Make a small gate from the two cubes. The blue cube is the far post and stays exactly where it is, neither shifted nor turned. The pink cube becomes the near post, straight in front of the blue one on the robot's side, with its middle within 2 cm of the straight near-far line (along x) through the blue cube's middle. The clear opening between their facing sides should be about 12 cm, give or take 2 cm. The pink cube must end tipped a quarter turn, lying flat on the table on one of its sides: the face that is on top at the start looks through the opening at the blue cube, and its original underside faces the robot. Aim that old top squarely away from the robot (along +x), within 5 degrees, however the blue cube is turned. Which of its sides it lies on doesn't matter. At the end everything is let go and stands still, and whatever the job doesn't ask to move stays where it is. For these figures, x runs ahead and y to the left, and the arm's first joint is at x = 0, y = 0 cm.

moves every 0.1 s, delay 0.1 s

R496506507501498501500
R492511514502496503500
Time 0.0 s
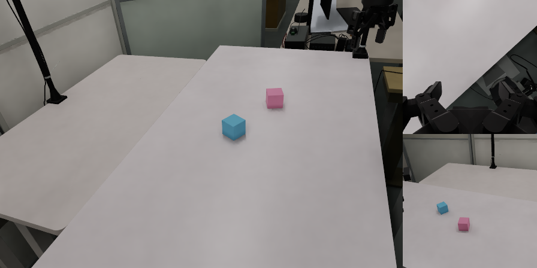C536 R610591460499600498591501541085

R484523529504493506500
R478533542506489508500
R470546556508485512500
R464555567510481514500
R460562574512478517500
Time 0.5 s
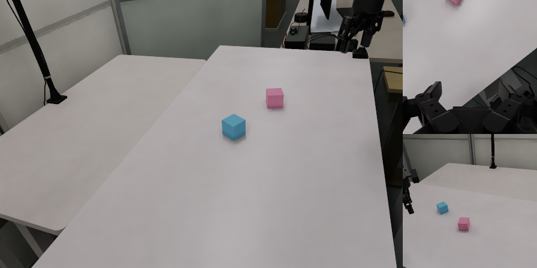C536 R605597470492600503587505548085

R457566578514476519500
R456568579515473521500
R455569579516471522500
R454570577518468524500
R453571575520466526500
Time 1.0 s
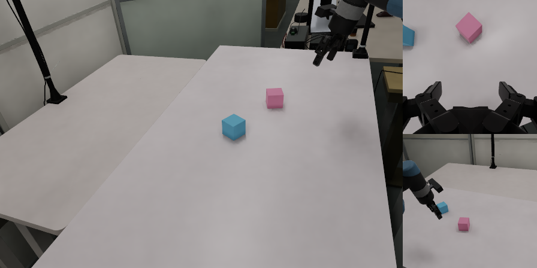C536 R591616493470595512570513570085

R455568568522463528500
R457565561523461530500
R464556546522463529500
R470547534520465528500
R478536521517471523500
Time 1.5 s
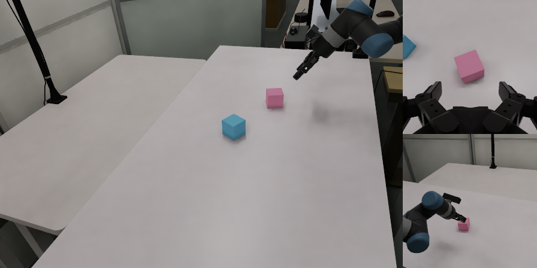C536 R576636514439578513534511593085

R484527512514475519500
R490519506510482514500
R494513503507487510500
R497508501504493506500
R498505500502496504500
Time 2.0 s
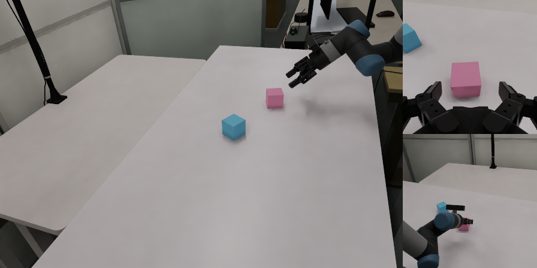C536 R571643518423563506509502600085

R499503500
R500502499
hold
hold
hold
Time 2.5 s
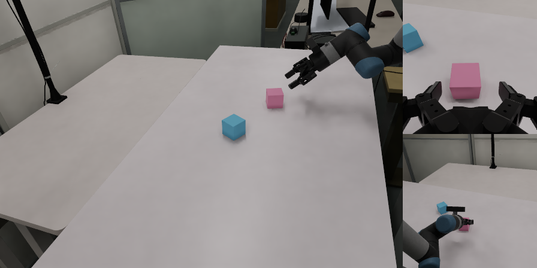C536 R571644518421561505507500600085

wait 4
R494506499
R488513498500499499500
R479524497
R472533497
R470537498
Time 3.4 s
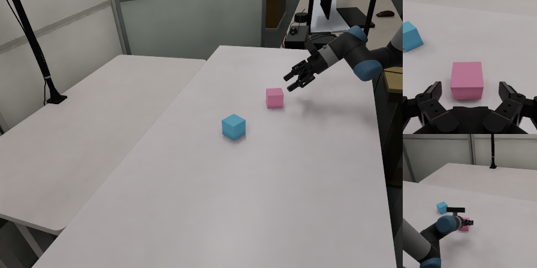C536 R569647518421561504506501600085

R469539499
R473534500
R477530500
R483522500
R488516501
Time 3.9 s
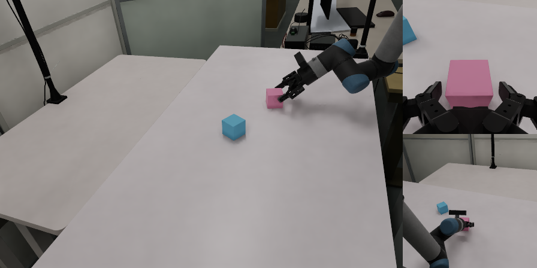C536 R561658517421562504506501600085

R492510501
R495505501
R497503501
R498501501
hold
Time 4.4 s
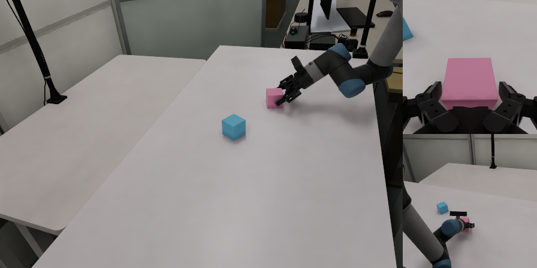C536 R558661517421562504506501600085

hold
hold
hold
hold
R500499499500499500460
R500499499500499500460
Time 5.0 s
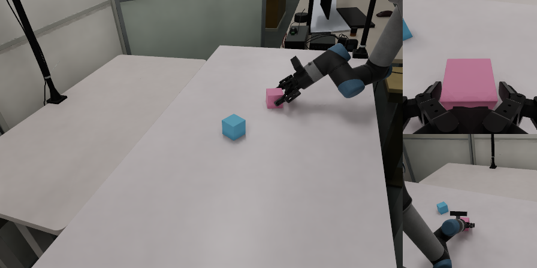C536 R558661517421562504506501600085

R500499499500499500460
hold
R500499500500500501460
R500499501500500501460
R500499501500500500460
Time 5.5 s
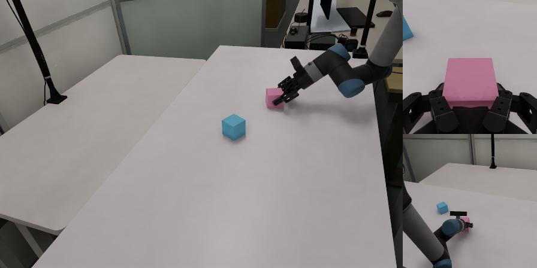C536 R558661517421562503505501600058

R501500501500500500460
hold
R500491498500501498490
R500482495499501497490
R500472482497503488490
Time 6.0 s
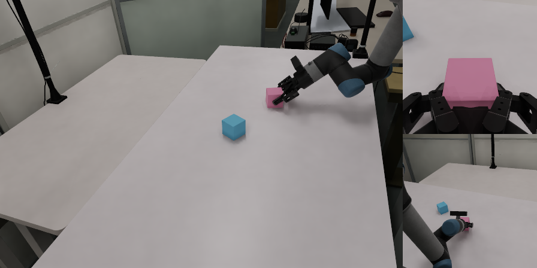C536 R558660517421562503505501600058

R499465469495504480490
R499465452492506469490
R499467438490508460490
R500473427488509453490
R501478421488509450490
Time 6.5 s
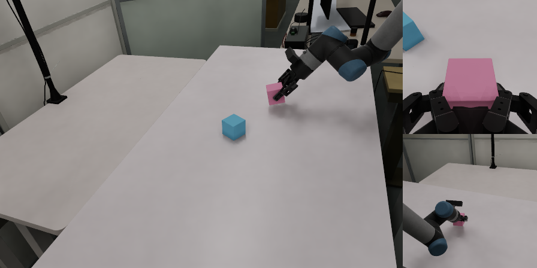C536 R557651508438578502511505599058

R502483418488510448490
R502487417488510447490
R502492417488510446490
R502495418488509446490
R501501418488509446490
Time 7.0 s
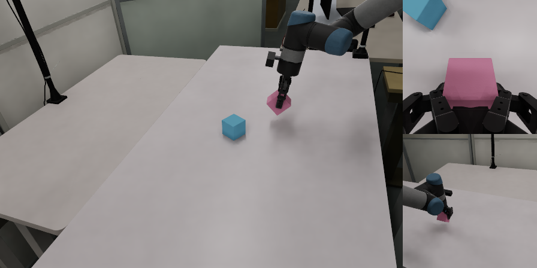C536 R557648484487599493525510596057

R501506418488509446490
R501514423488509450490
R501519428489508453490
R501525442491506462490
R501529455493505470490
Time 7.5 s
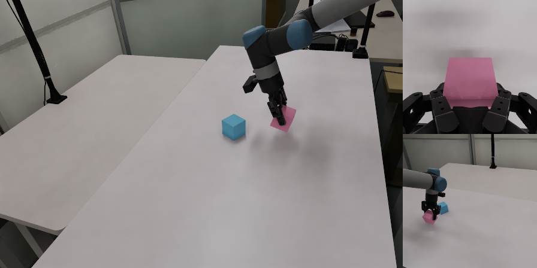C536 R558650460537590479539505592057

R501526470496503480490
R500523481498502487490
R500516489499501493490
R500510494500500496490
R500506496
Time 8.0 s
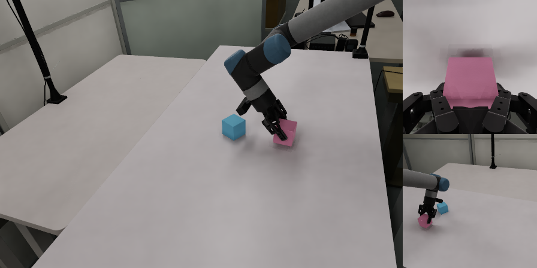C536 R558657451554580474542501591057

R500504498
R500503498
R500502499
hold
hold
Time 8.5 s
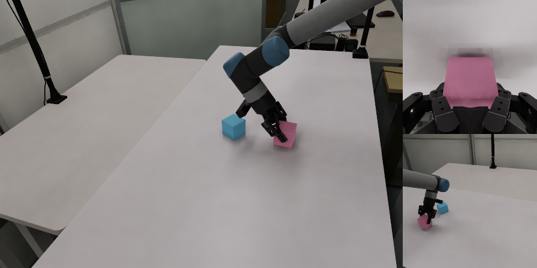C536 R558658451555579474542500591057

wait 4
R500501500
R500502500
R500503500
R500504500
R501504500
R501505500
R501505500
R501505500
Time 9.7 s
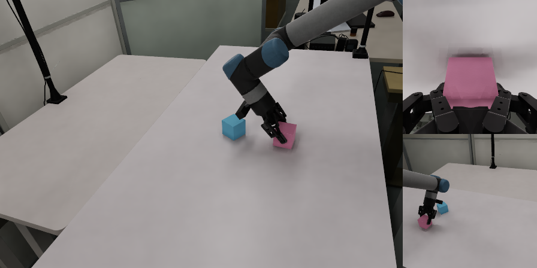C536 R558659451556579474542500591057

R501505500
R501505500
R501505500
R501505500
R501504499
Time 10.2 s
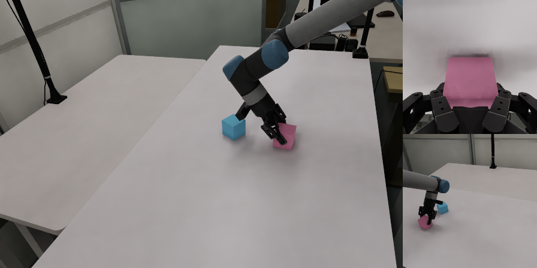C536 R558660451556579474542500591057

R501504499
R502504499
R502505499
R500500500
hold
R500499500
hold
R500499500500500500528
R500500500500500500528
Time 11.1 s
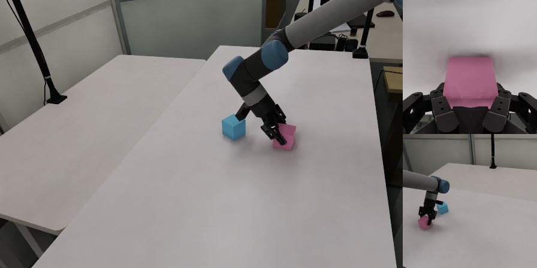C536 R558660451556579474542500591057

R500500500500500500528
R500499500500500500528
R500492500500500500525
R499485500500500500510
R497469501
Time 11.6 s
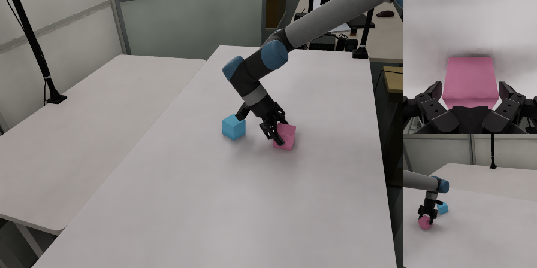C536 R558660451556579474542500591085

R495454502
R492445504
R489440505
R489446505
R489453505
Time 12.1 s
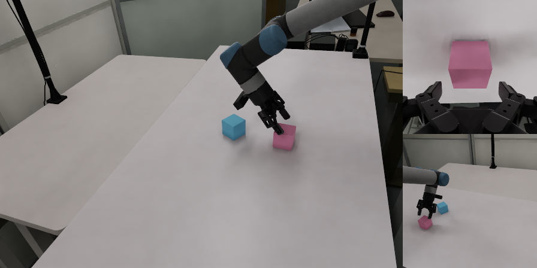C536 R556648452556579474542500591085

R492464504
R494474503
R496483502
R498489501
R498493500
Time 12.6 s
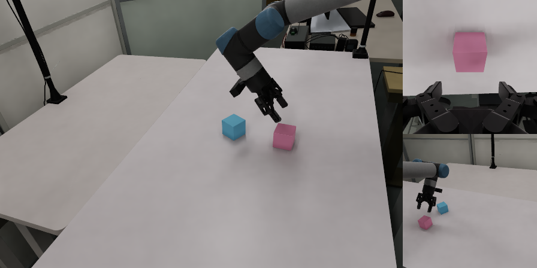C536 R554638453556579474542500591085

R499495500
R499496500
R499497500
R500497500
R500498500
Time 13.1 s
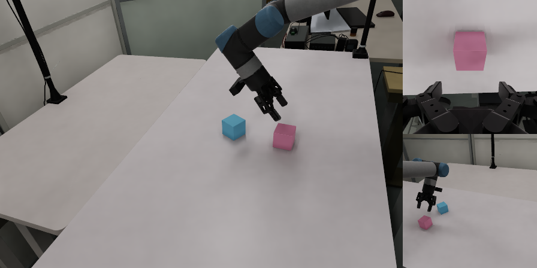C536 R553637453556579474542500591085

hold
hold
hold
hold
hold
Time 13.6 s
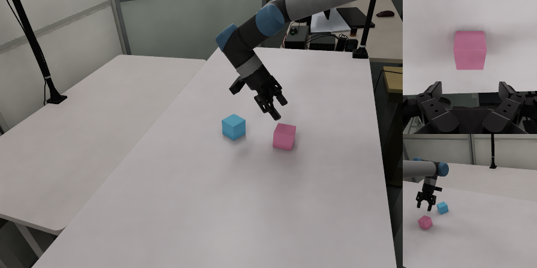C536 R553637453556579474542500591085

hold
hold
hold
hold
hold
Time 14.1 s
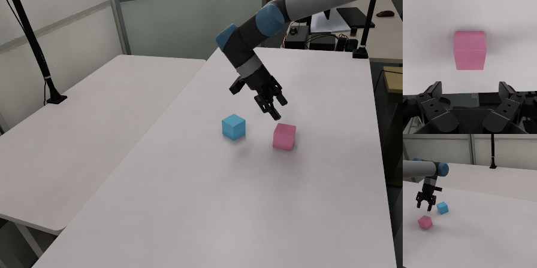C536 R553637453556579474542500591085

hold
hold
hold
hold
hold
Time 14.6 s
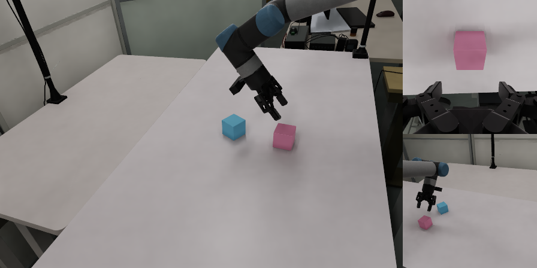C536 R553637453556579474542500591085

done
